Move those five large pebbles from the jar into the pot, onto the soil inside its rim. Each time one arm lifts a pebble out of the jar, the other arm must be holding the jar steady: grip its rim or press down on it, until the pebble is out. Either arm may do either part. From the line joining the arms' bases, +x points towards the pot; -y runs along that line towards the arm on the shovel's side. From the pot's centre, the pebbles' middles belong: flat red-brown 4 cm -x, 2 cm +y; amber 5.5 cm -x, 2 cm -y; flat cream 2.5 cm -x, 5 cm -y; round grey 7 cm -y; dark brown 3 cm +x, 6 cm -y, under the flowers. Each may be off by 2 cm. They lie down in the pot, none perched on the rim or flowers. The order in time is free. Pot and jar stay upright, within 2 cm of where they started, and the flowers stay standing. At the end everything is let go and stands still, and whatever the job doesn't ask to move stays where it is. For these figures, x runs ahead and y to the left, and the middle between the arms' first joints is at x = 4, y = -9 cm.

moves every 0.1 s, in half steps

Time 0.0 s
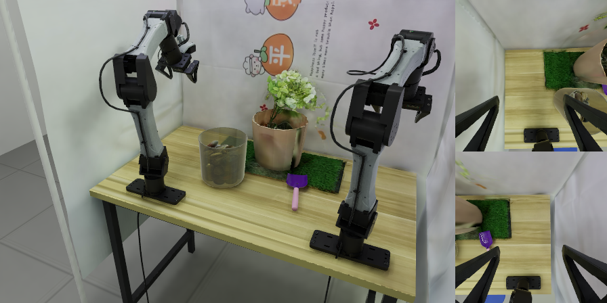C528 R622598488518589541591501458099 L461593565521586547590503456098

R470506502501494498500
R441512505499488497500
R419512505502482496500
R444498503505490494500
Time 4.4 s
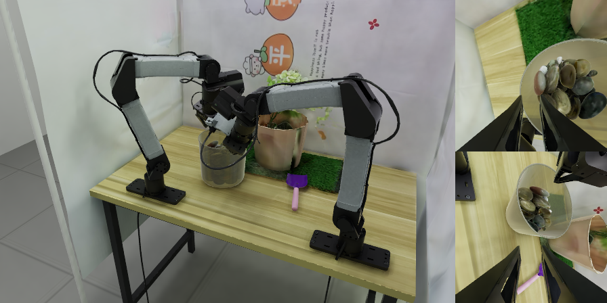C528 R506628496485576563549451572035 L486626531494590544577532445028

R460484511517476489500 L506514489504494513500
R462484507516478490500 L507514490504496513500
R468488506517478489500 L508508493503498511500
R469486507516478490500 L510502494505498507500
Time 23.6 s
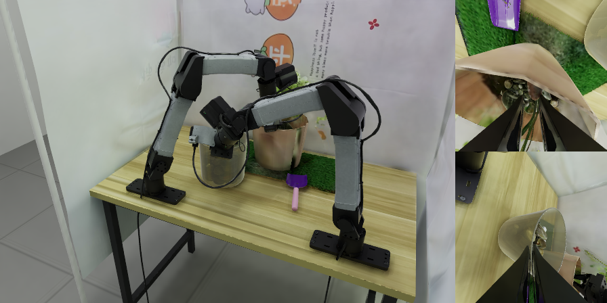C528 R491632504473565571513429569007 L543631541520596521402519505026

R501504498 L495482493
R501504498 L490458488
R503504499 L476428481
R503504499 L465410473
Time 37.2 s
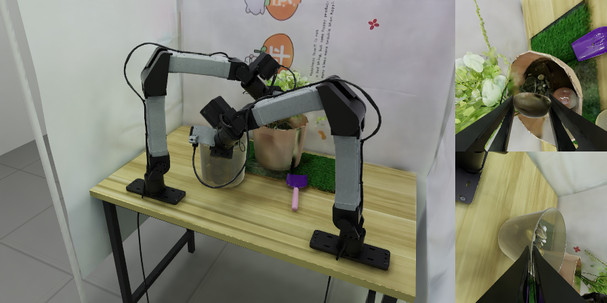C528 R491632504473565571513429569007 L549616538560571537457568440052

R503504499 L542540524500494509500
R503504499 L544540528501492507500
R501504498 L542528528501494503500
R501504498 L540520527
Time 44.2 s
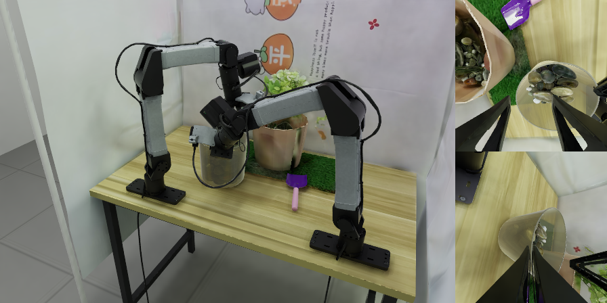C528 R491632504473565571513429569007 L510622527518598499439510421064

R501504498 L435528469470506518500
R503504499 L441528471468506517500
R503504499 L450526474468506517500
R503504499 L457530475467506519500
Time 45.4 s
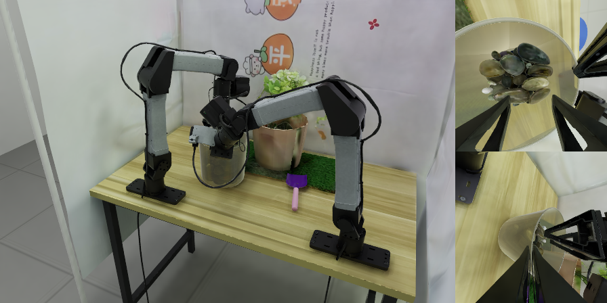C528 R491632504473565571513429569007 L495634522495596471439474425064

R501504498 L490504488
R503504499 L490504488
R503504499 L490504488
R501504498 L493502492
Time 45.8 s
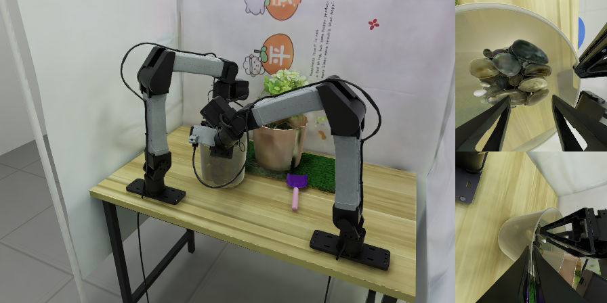C528 R491632504473565571513429569007 L493636521493595470439472426064

R501504498 L495496493
R503504499 L497492492
R503504499 L497490492
R501504498 L497490492
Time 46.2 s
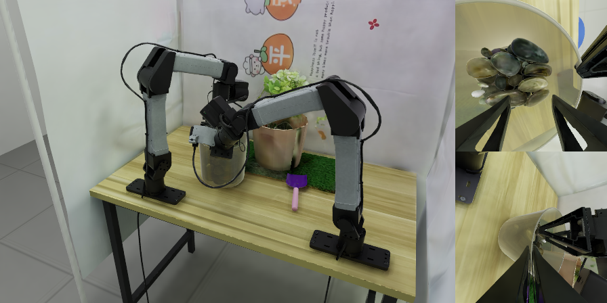C528 R491632504473565571513429569007 L493637521493595469439472426064

R501504498 L497490492
R501504498 L498490495
R503504499 L498492495
R503504499 L499496497
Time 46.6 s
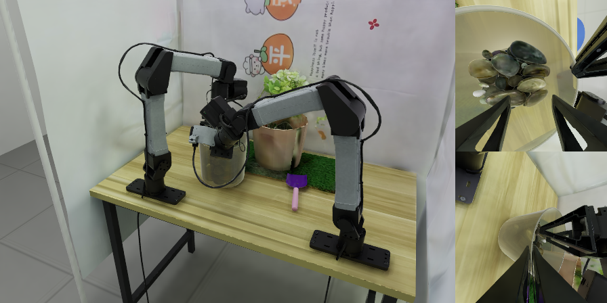C528 R491632504473565571513429569007 L493636520495595469438473426064

R501504498
R501504498
R503504499
R503504499
R503504499
R501504498 L501512494
R501504498 L503522490
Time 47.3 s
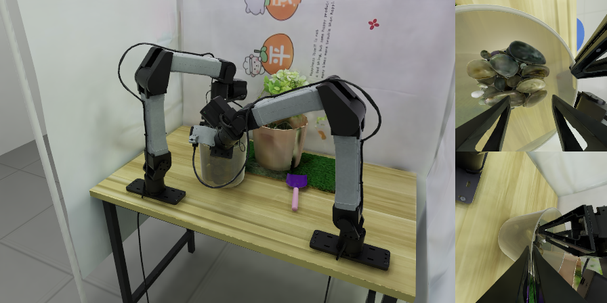C528 R491632504473565571513429569007 L492637520495595469438473426064

R501504498 L503528486
R503504499 L504528484501502503500
R503504499 L503518486
R503504499 L502514488
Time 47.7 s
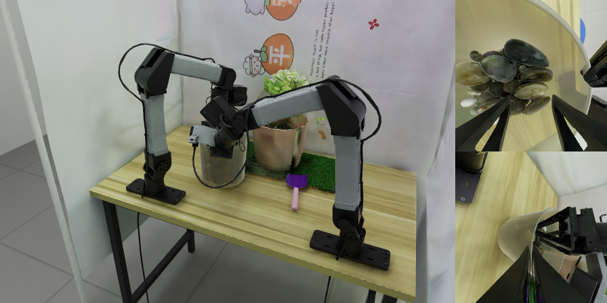C528 R491632504473565571513429569007 L492641519495595469438472427064

R501504498 L503514490
R501504498 L503516490
R501504498 L504516488
R503504499 L502516488
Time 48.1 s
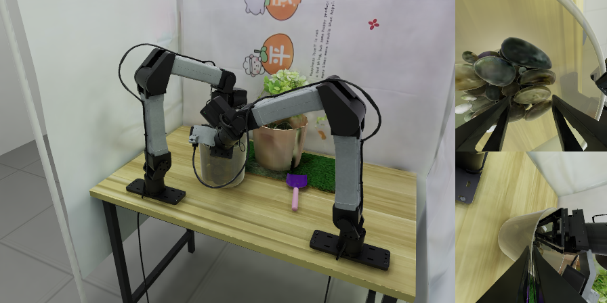C528 R491632504473565571513429569007 L492644518495595469438472427064

R503504499 L502516488
R503504499 L503510490
R501504498 L504506493
R501504498 L503502495
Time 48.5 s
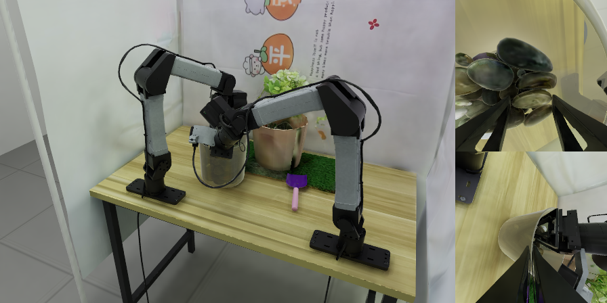C528 R491632504473565571513429569007 L492645517495595469438472427064

R501504498 L502502496
R503504499 L502502496
R503504499 L502502496
R501504498 L502502496
R501504498
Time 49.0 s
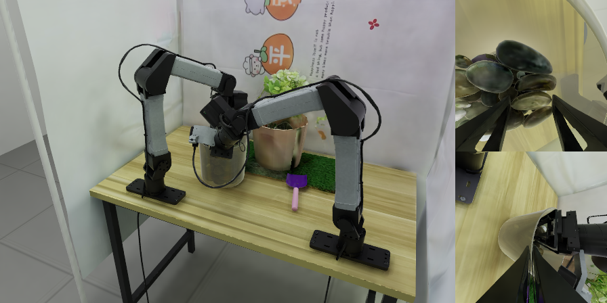C528 R491632504473565571513429569007 L492645517495595469438472426064

R503504499
R503504499
R501504498
R501504498
R503504499
R503504499
R501504498 L497500501500496500500
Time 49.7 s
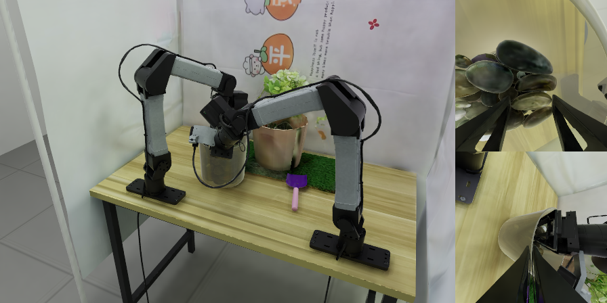C528 R491632504473565571513429569007 L492646517494595469439472426064

R501504498 L496502503500490500500
R501504498 L496500503500490500500
R503504499 L499498502500494500500
R503504499 L499498502498496499495
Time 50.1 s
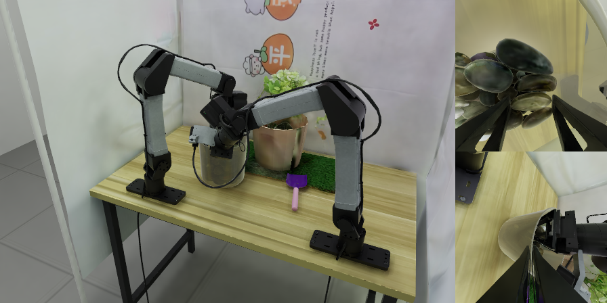C528 R491632504473565571513429569007 L492646516495595470440473425063

R503504499 L499500502498496499495
R501504498 L499500502498496499490
R501504498 L497500501498496499490
R501504498 L497500501498498499495
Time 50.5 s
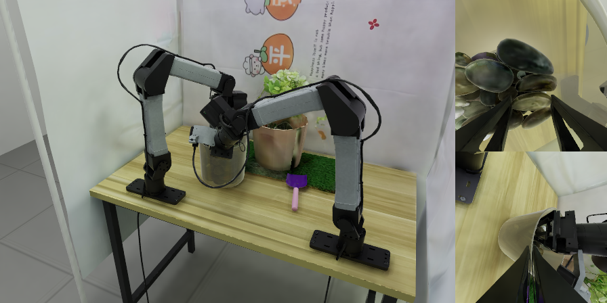C528 R491632504473565571513429569007 L492646517496595469441473424059

R503504499 L497500501500498500495
R503504499 L499500502499500502495
R503504499 L499500502499500502505
R501504498
R501504498
R501504498
R503504499
R503504499
R503504499
R501504498
R501504498
R503504499
R503504499
R501504498
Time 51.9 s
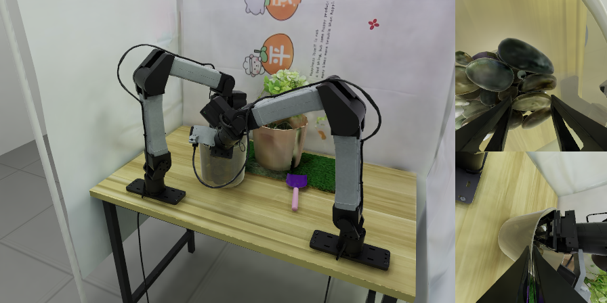C528 R491632504473565571513429569007 L492646517496595469441473424059

R501504498 L502488505
R503504499 L503476508
R503504499 L508450515
R501504498 L511430522505504496500
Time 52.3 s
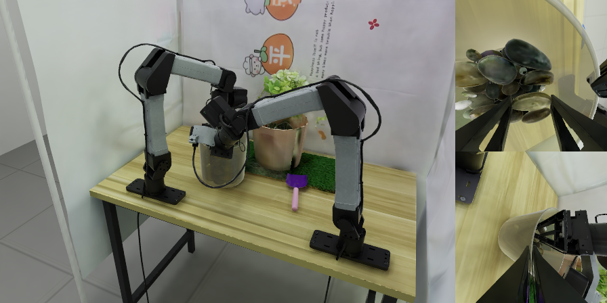C528 R491632504473565571513429569007 L493641518495595469443472423059

R501504498 L536414530509516487500
R501504498 L554410535516528479500
R503504499 L575418534519538476500
R503504499 L581428526519544476500
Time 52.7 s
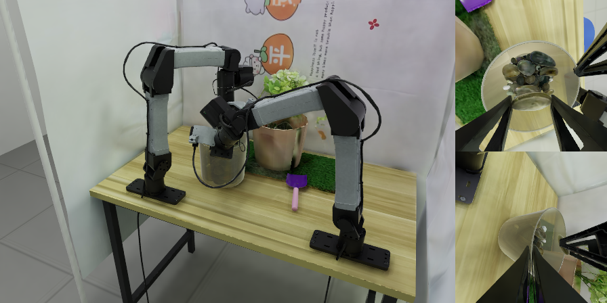C528 R491632504473565571513429569007 L502626526503597477433485427059

R503504499 L581444517520544479500
R501504498 L577456513519544481500
R501504498 L556468504515536488500
R503504499 L557472503517538489500
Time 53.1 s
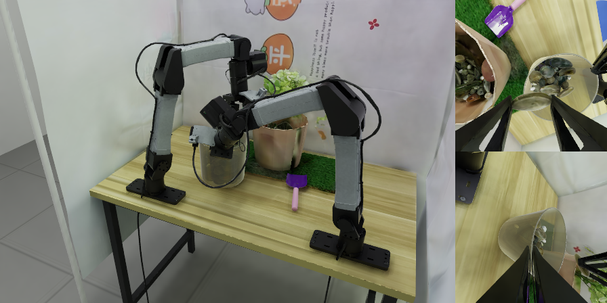C528 R491632504473565571513429569007 L515619531510599487420500440059

R503504499 L565472505520540488500
R501504498 L552478500514532489500
R501504498 L552482500516534490500
R501504498 L560482502522538489500
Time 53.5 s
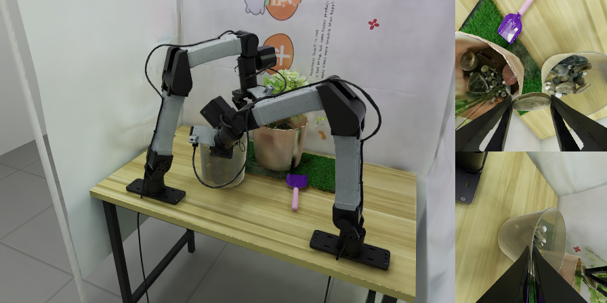C528 R491632504473565571513429569007 L524616533514599494413509452059

R503504499 L569482502527544487500
R503504499 L572486501529548488500
R503504499 L568488504532548487500
R503504499 L566490503533548488500
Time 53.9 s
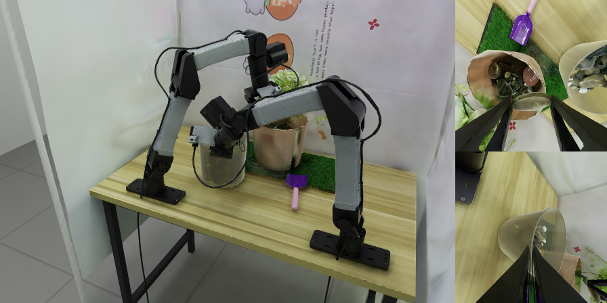C528 R491632504473565571513429569007 L536614535521598504406522473059

R501504498 L558492501531544492500
R501504498 L553494498531542493500
R501504498 L536494496522532496500
R501504498 L531496493514522498500
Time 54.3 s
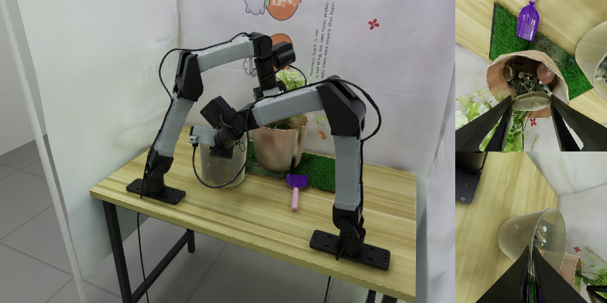C528 R491632504473565571513429569007 L543614537526596512404527492059

R503504499 L531496493510516498500
R503504499 L531498492507512499500
R503504499 L529500488504510500500
R501504498 L525498486504508500500
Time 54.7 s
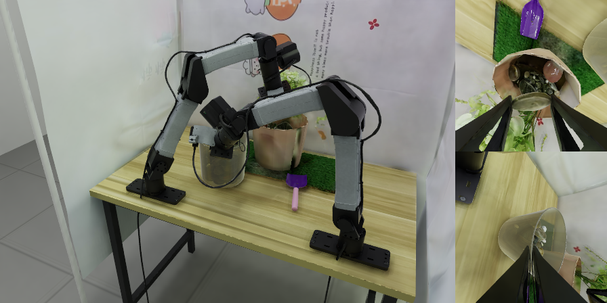C528 R491632504473565571513429569007 L547614538528595514404528496059

R501504498 L522500489503508499500
R503504499 L515500488502506501500
R503504499 L514500487502506501500
R503504499 L515502488
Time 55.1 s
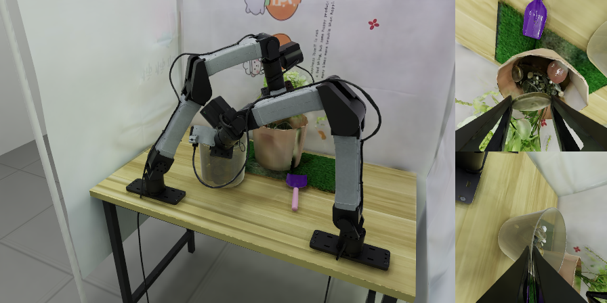C528 R491632504473565571513429569007 L550615538528595514404529497059

R501504498 L514504487
R501504498 L511504488
R501504498 L506502488
R501504498 L506500489
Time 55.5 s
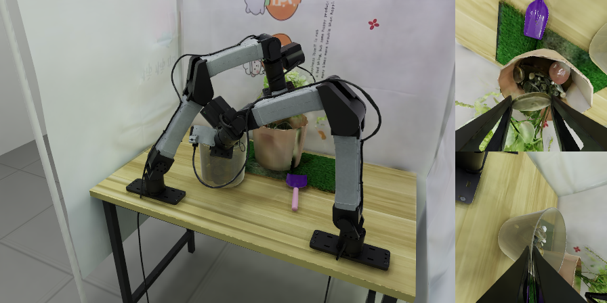C528 R491632504473565571513429569007 L551615538528595514404529498059

R503504499 L504500488
R503504499 L504500488
R503504499 L503500490
R501504498 L502500492
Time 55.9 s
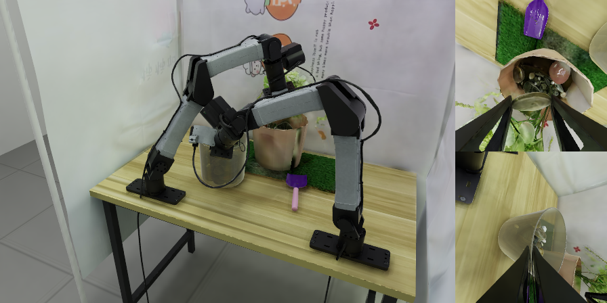C528 R491632504473565571513429569007 L551615537528595515404528498059

R501504498 L502500492
R503504499 L501498494
R503504499
R503504499
R501504498
R501504498
R503504499
R503504499 L510520498496500498500
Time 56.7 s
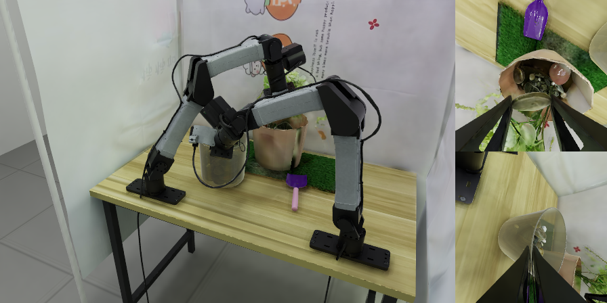C528 R491632504473565571513429569007 L551615537528595515404528499059

R501504498 L521542495493500496500
R501504498 L521558495492498498500
R501504498 L513558493491498500500
R503504499 L511546497494500499500
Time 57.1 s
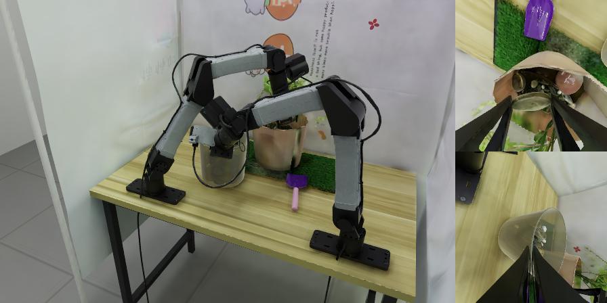C528 R491632504473565571513429569007 L555625538528595513404528499059

R503504499 L508538497
R503504499 L506528497
R501504498 L504526497
R501504498 L504524497
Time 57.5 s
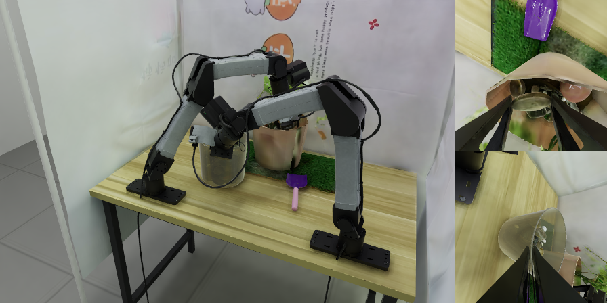C528 R491632504473565571513429569007 L557629538528595513404529499059

R503504499 L502524496
R503504499 L500518496
R501504498 L501514498
R501504498 L503516499
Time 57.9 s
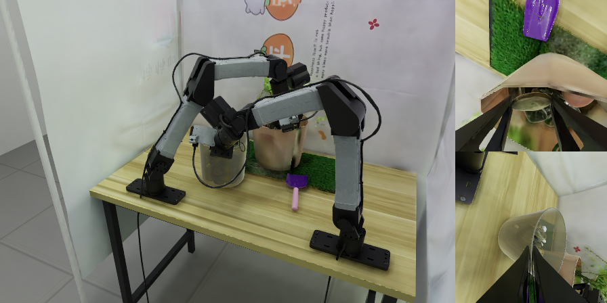C528 R491632504473565571513429569007 L557632538528595513404529499059

R503504499 L504522497
R503504499 L502526496
R503504499 L500520496
R501504498 L499514497
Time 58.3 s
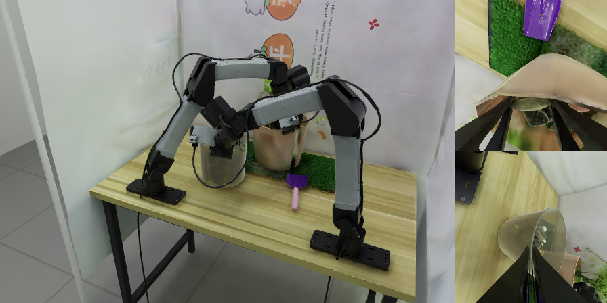C528 R491632504473565571513429569007 L558633538529595513404529499059

R501504498 L497512496
R501504498 L499510497
R503504499 L500510496
R503504499 L500510496
R503504499 L500510496
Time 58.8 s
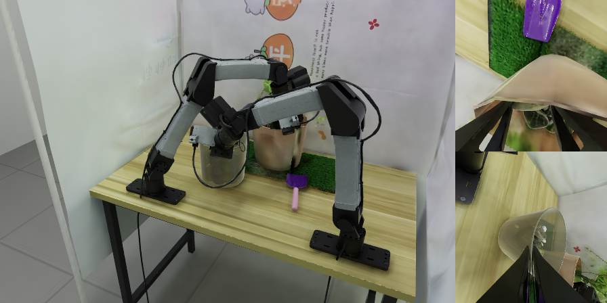C528 R491632504473565571513429569007 L558634538529595512404529499059

R501504498 L499506497
R501504498
R501504498
R503504499
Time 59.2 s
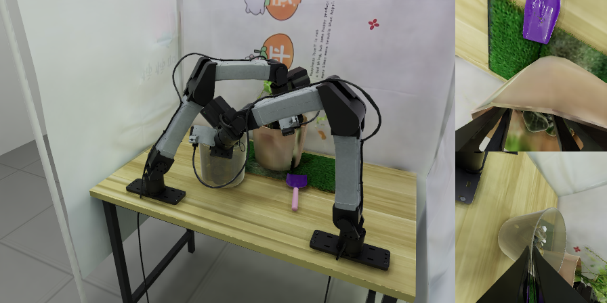C528 R491632504473565571513429569007 L558635537529595511404529499059

R503504499
R501504498
R501504498 L499498502500498500514
R503504499 L499498502500498500506
R503504499
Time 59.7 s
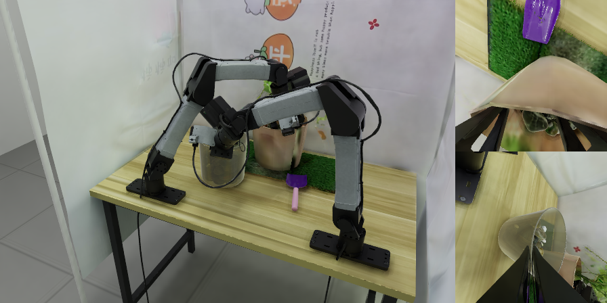C528 R491632504473565571513429569007 L558635537529595511404529499067

R501504498
R501504498
R501504498
R503504499
R503504499
R503504499
R501504498
R501504498
R501504498
R503504499
R503504499
R501504498
R501504498
R503504499
R503504499
R503504499
R501504498
R501504498 L493474496
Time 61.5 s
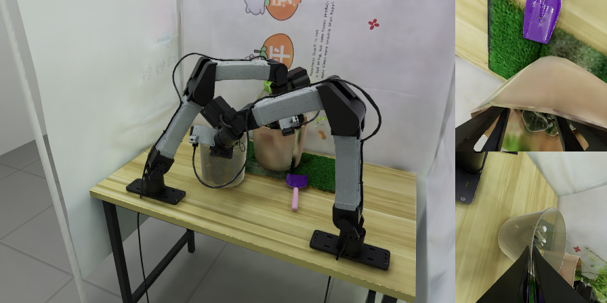C528 R491632504473565571513429569007 L558635537528595511404529499065

R501504498 L486450493
R503504499 L468418488
R503504499 L454394485
R503504499 L438400481504500493495
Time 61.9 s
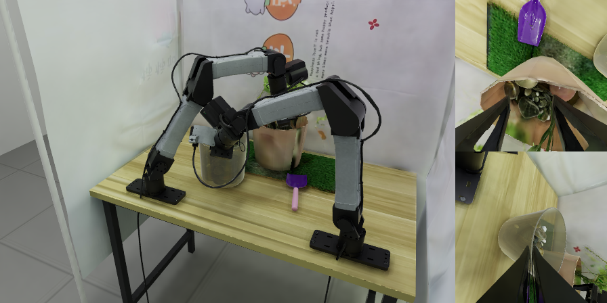C528 R491632504473565571513429569007 L552626535525596510403525498064

R501504498 L433404481505500487495
R501504498 L422422480503500490490
R501504498 L412456479501500498490
R503504499 L407486479498500504490
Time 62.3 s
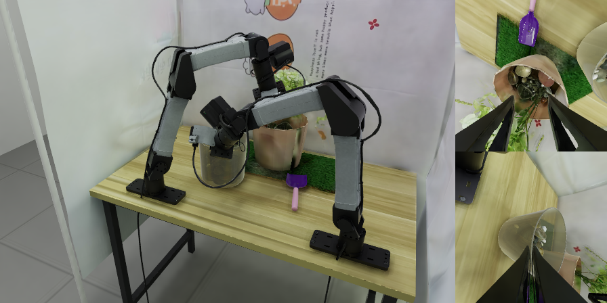C528 R491632504473565571513429569007 L541613531530595512405531499051

R503504499 L411498481498500504490
R501504498 L419502483498484504490
R501504498 L422504484495470504490
R503504499 L430510486495456506490
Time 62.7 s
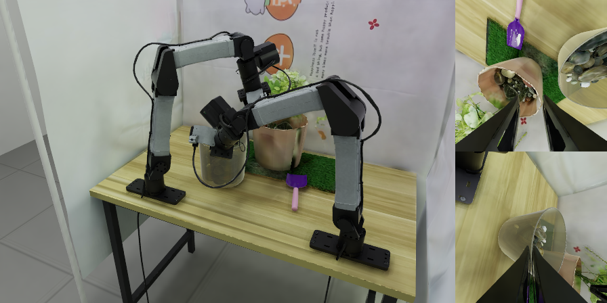C528 R491632504473565571513429569007 L528613528527596511405528491035

R503504499 L436514489494448508490
R503504499 L440518489494444511490
R501504498 L442520490494444511493
R501504498 L446520488497444510500
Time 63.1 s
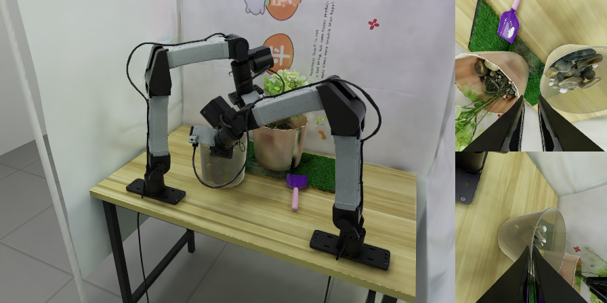C528 R491632504473565571513429569007 L520615527519597513409523465023

R503504499 L446520488498442508500
R503504499 L447518488500442509500
R501504498 L448520491501442507500
R501504498 L452520493503442508500
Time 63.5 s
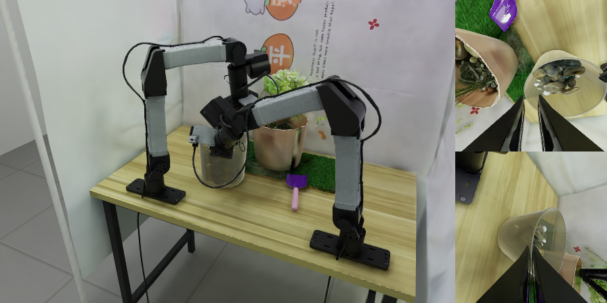C528 R491632504473565571513429569007 L514618524511598516422518441023

R503504499 L452522493504440509500
R503504499 L454520494505440507500
R501504498 L454520494508440506500
R501504498 L454520497508442506500
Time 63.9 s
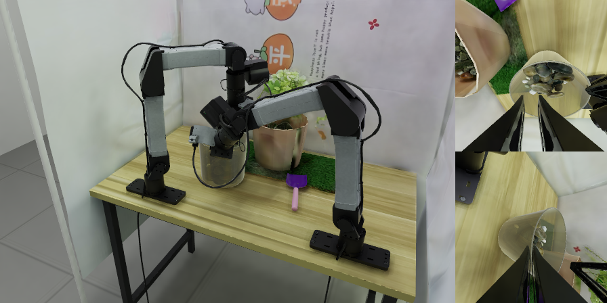C528 R491632504473565571513429569007 L509622523503598518441516421023

R503504499 L454520497511442506500
R503504499 L456520498511442506500
R501504498 L459518497512442506500
R501504498 L460518499513442505500
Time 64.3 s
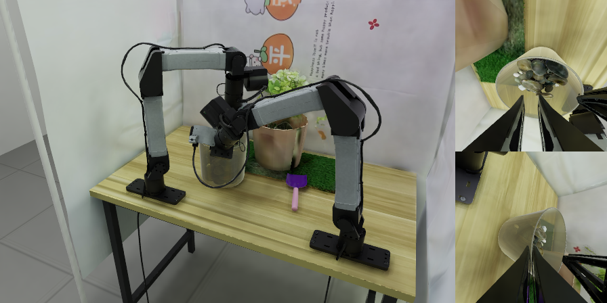C528 R491632504473565571513429569007 L504624521495598520465517408023

R501504498 L462518500516442504500
R503504499 L462518500518442505500
R503504499 L463516501518444505500
R503504499 L465518502520444506500
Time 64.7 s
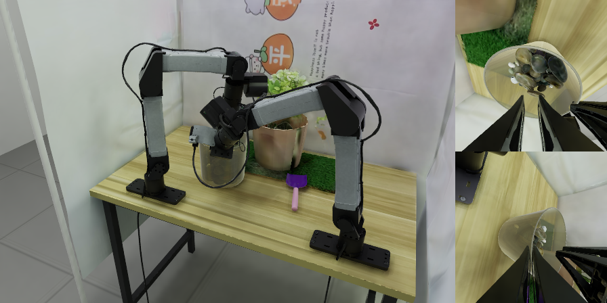C528 R491632504473565571513429569007 L500627520488597523491522403023

R501504498 L467518503520444506500
R501504498 L469520504521444507500
R503504499 L469522507521444507500
R503504499 L471524508523446508500
